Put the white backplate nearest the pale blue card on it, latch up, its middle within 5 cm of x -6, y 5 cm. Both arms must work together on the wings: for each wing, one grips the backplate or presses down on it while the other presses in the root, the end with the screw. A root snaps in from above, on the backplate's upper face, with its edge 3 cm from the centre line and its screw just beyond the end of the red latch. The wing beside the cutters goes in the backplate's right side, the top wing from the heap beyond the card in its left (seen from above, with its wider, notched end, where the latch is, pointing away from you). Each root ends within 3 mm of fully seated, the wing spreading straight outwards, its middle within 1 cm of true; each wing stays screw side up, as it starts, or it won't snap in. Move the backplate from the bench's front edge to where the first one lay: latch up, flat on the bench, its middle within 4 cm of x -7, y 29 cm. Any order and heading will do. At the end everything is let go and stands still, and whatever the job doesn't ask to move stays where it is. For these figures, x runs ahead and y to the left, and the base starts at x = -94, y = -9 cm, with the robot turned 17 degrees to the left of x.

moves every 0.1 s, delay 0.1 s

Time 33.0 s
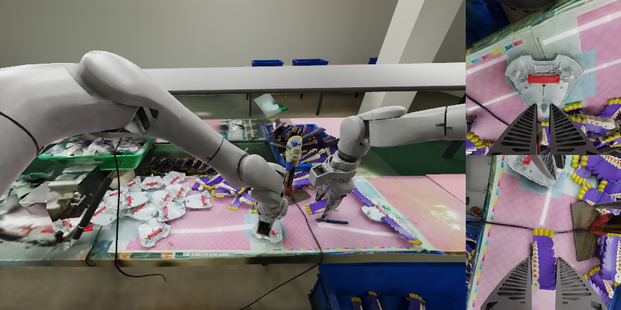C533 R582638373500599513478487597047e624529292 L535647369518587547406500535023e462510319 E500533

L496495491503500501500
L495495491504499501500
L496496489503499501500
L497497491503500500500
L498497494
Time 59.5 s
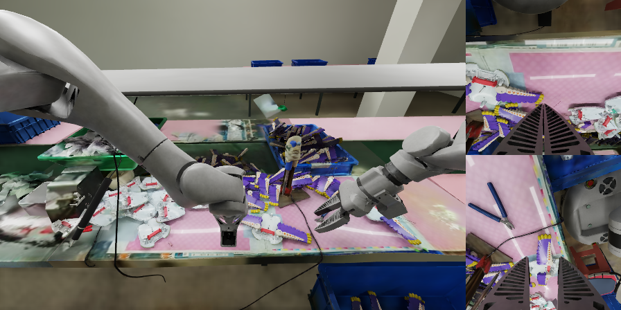C533 R566627348455588517467501406056e634531258 L495636362498585553400498500000e441499317 E500533

L478497503500493499500
L477498502499493499500
L468499502498490499500
L463498503498488499500
L477498503499493499500
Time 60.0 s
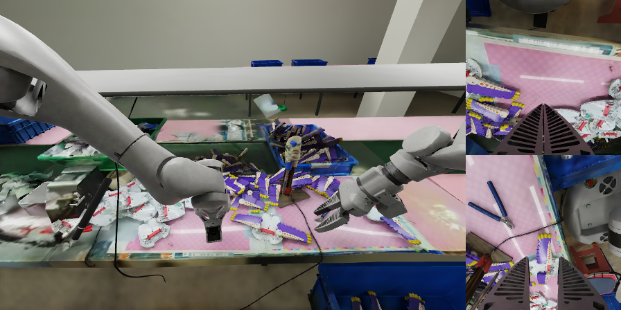C533 R565627348454587517467501406056e634531258 L480635363491586551401499485000e433498314 E500533

L476499502499493499500
L468499501499490499500
L463499502499489499500
L477498502499493499500
L477498502499492498500
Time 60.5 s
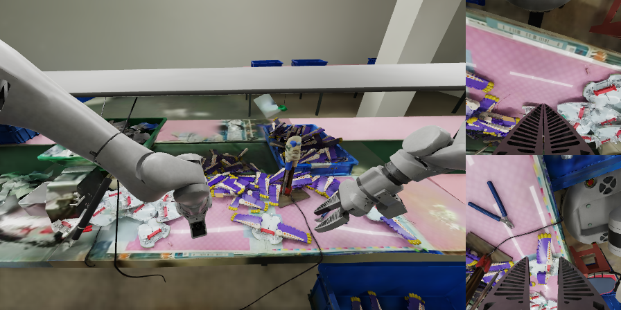C533 R565627348454587517467501406056e634531258 L465634363485587548404499471000e424497311 E500533

L470499502498490498500
L464500502498489499500e482496489
L477499503499493499500e491496493
L477499503499493499500
L469501503499491499500
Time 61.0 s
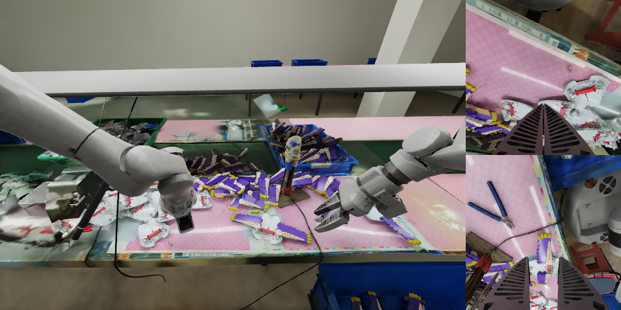C533 R565627348454587517467501406057e634531258 L451634364480588543410500457000e417495307 E500533

L464502503499489499500
L478500502499493499500
L478502502499493499500
L470505502499490499500
L467506502498489498500
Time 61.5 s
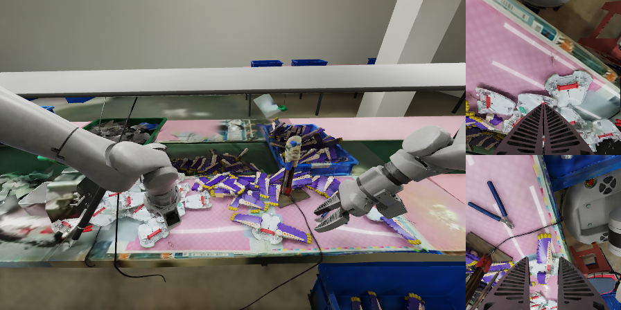C533 R565627348454587517467501406057e634531258 L437635364475589538417500445000e410496303 E500533

L478504502499493498500
L482504502499495499500
L482504501499495499500
L483504501499494499500
L487504501499495499500
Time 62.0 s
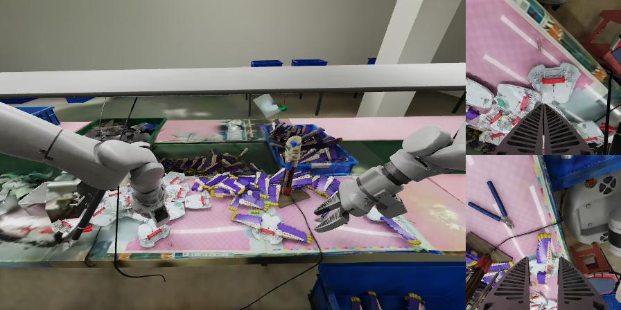C533 R565627348454587517467501406057e634531258 L425638365472590534424500436000e405498300 E500533

L490504501500497500500e492507497
L492504499499497500500e492507497
L493503500
L494503500500498499500
L494503500
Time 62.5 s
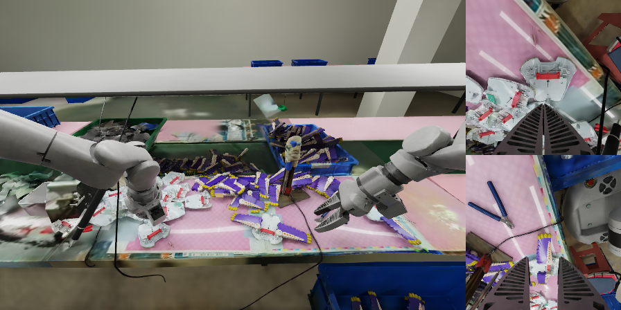C533 R565627348454587517467501406057e634531258 L421639365470590531427500432000e403500299 E500533

L494502501500498499500
L494501502
L497500502
hold
hold
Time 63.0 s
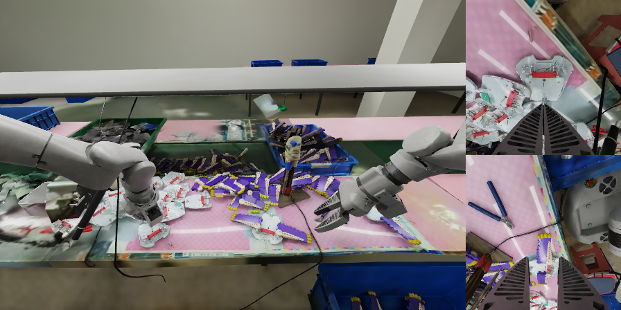C533 R565627348454587517467501406057e634531258 L418640365470591531428500430000e402501298 E500533

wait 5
R500500500500500500500 L497507502500499500528
L495511504500499500528
L495512502499500500518
L497510501
L498509501
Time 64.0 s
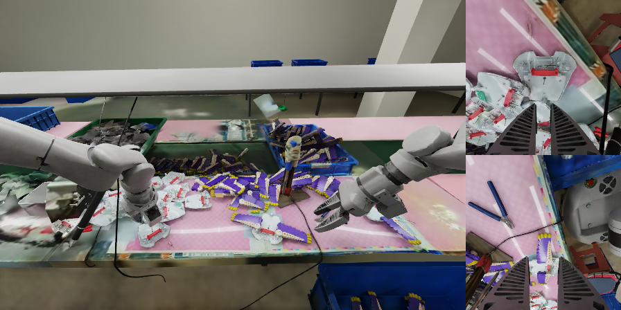C533 R565627348454587517467501406057e634531258 L416643366471591531429501430026e402502299 E500533

L498509501
L498508501
L499507501
L499506501
L499507501
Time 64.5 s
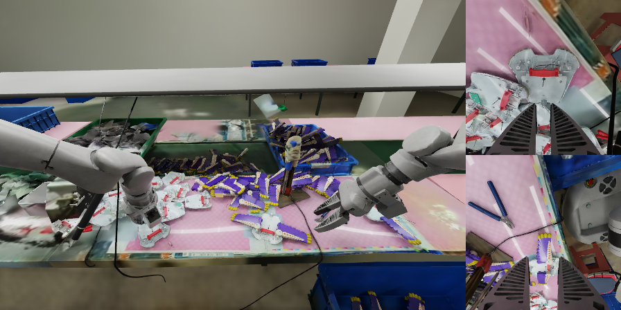C533 R565627348454587517467501406057e634531258 L415646367471591530429501430026e402504300 E500533

L499505501
L500503500
hold
hold
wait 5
L500500500500500500474
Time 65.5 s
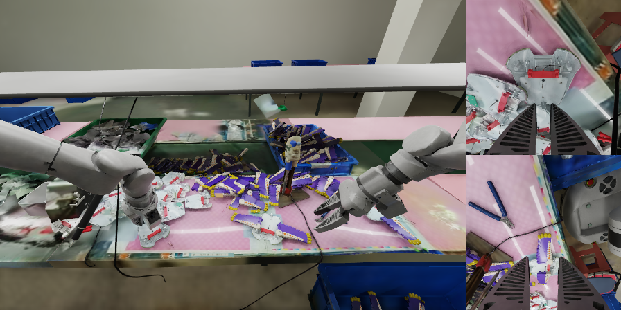C533 R565627348454587517467501406057e634531258 L415647367471591530429500430026e403505301 E500533

L500500500500500500474
L500500501500500500493
L500500501500500500495
L500501500500500501495
L500501500500500501495
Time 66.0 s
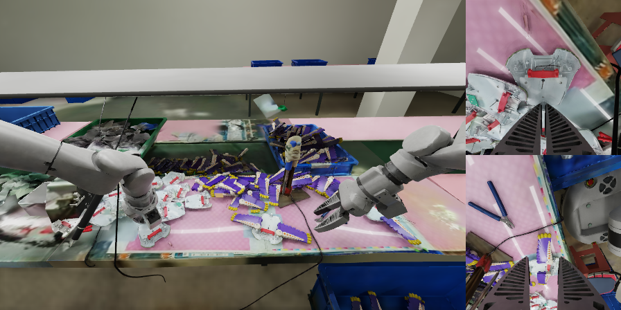C533 R565627348454587517467501406057e634531258 L415647368471591530429500430006e403505301 E500533

L503500496
L506499491
L510497485
L511494483
L507495489
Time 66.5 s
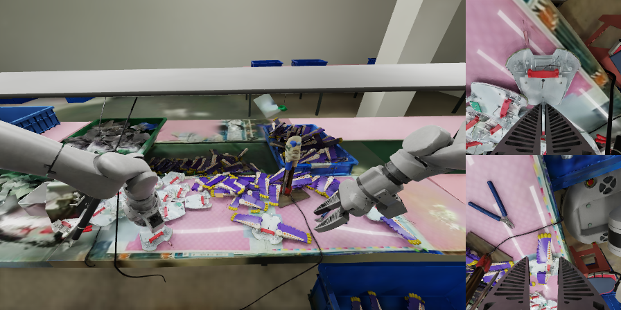C533 R565627348454587517467501406057e634531258 L418647363470591530428500430005e403504300 E500533

L507481491e492493490
L509466488e490484483
L508475494
L502490500
L498500499
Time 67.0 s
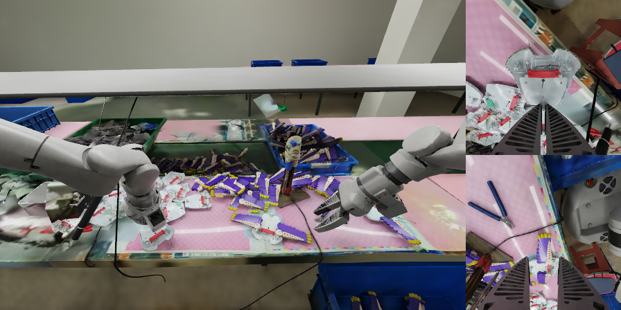C533 R565627348454587517467501406057e634531258 L423637359470590531428500430005e401500297 E500533

L498501499
L498501499
L498501499
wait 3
L512500503
L524500508
L525501508
L520503505500501500495
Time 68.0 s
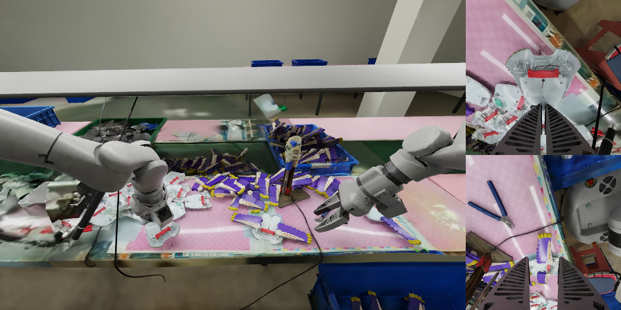C533 R565627348454587517467501406057e634531258 L428636361470590531429501430005e404500300 E500533

L525503508
L532503511e529499521
L523504507e525497516
L524503511
L530503515
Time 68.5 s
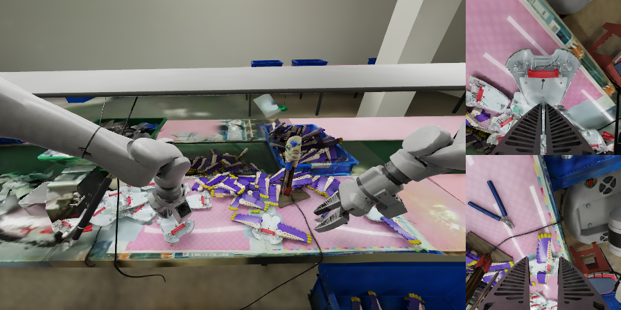C533 R565627348454587517467501406057e634531258 L440637366470590531429501430005e415501308 E500533

L530505513
L528508512
L527509512
L523509511e527504511
L517507507e522500507
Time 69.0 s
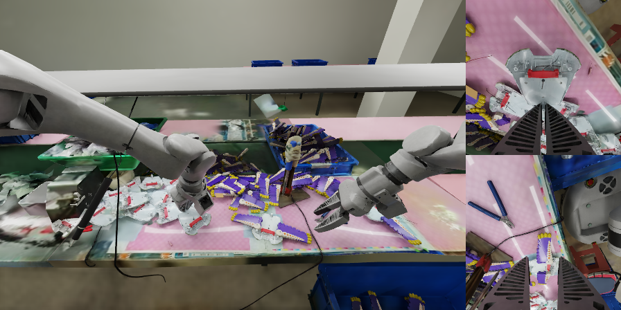C533 R565627348454587517467501406057e634531258 L453639373470590531429501430005e426504315 E500533

L512508506
L509512504
L509512502
L508510501
L507508501
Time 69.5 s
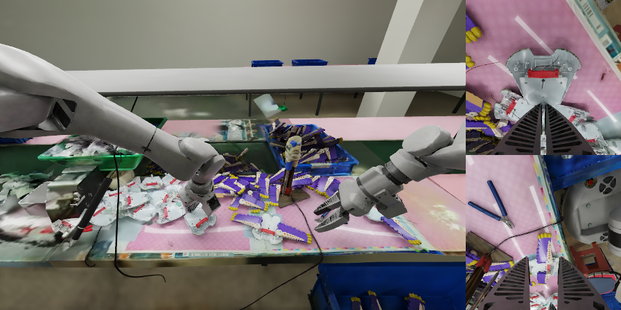C533 R565627348454587517467501406057e634531258 L457643376470590531429500430005e433507318 E500533

L506507502
L506506502
L506506501
L506506501e508500502
L505505501e507499501
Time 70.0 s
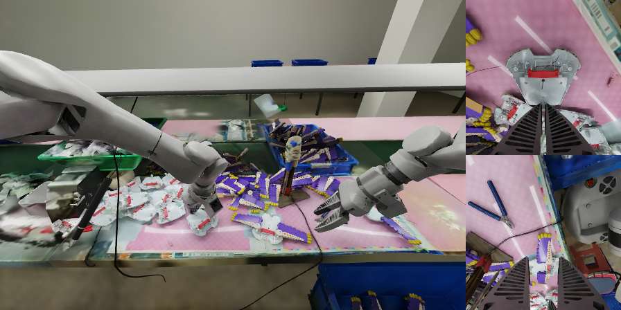C533 R565627348454587517467501406057e634531258 L459647377470590531429500430005e435509319 E500533

L503502502
L502500501
hold
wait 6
L500500500500500499525
L500500500500500499525
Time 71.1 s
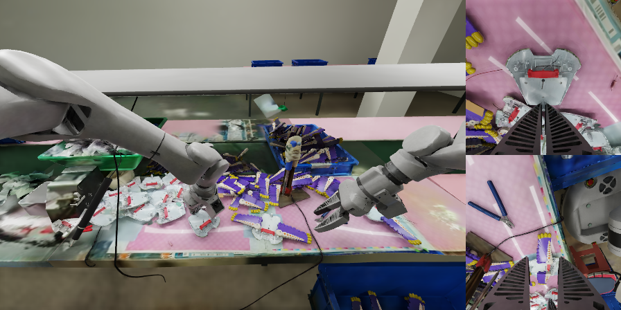C533 R565627348454587517467501406057e634531258 L460647377471590531428501430008e436509319 E500533

L499501500500500500518
hold
hold
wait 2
L502492498
L504484496
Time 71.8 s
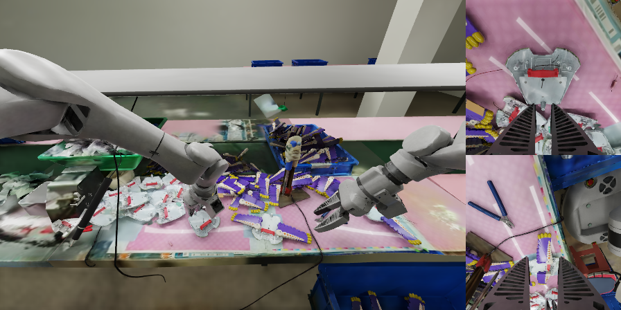C533 R565627348454587517467501406057e634531258 L460647377471590531428501430028e436508319 E500533

L504482497
L504484498
L504482496
L505478496
L507468495
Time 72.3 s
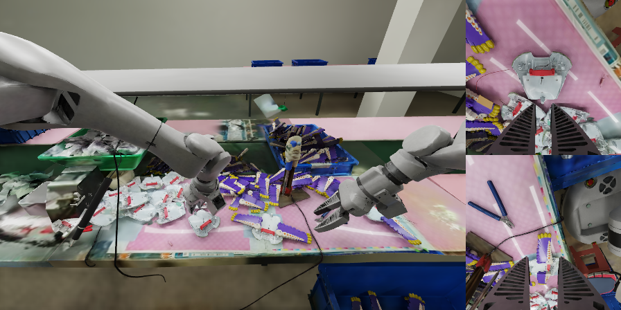C533 R565627348454587517467501406057e634531258 L462639374471590531428501431028e435503317 E500533

L508459494e502467488
L505472498e503476491
L502487503
hold
hold
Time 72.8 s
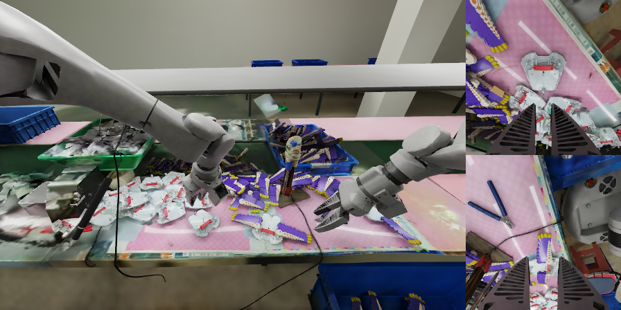C533 R565627348454587517467501406057e634531258 L464628372471590532428501430028e435494314 E500533

hold
hold
hold
hold
hold
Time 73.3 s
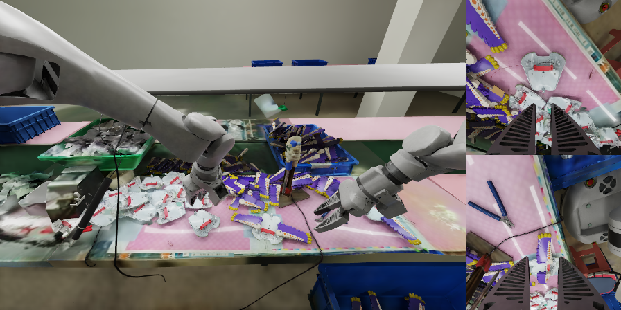C533 R565627348454587517467501406057e634531258 L464627372471590531428501430028e435494314 E500533

hold
hold
hold
hold
hold
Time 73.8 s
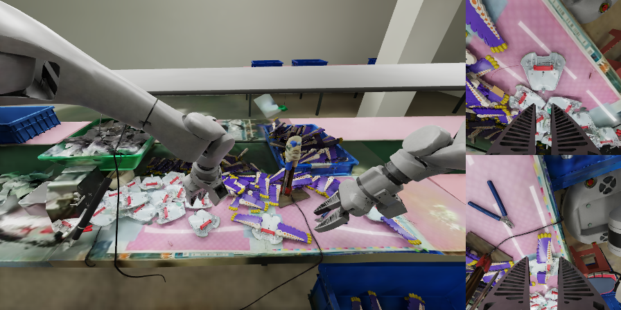C533 R565627348454587517467501406057e634531258 L464627372471590531428501430028e435494314 E500533

hold
hold
hold
hold
hold
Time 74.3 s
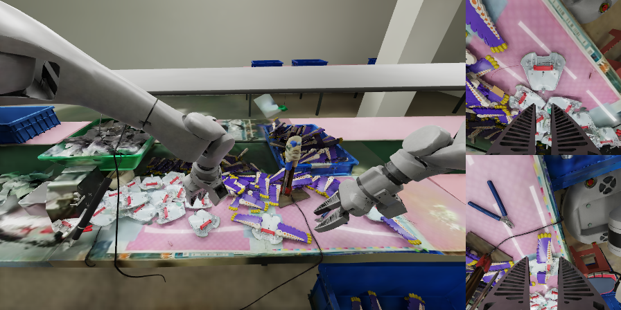C533 R565627348454587517467501406057e634531258 L464627372471590531428501430028e435494314 E500533

done
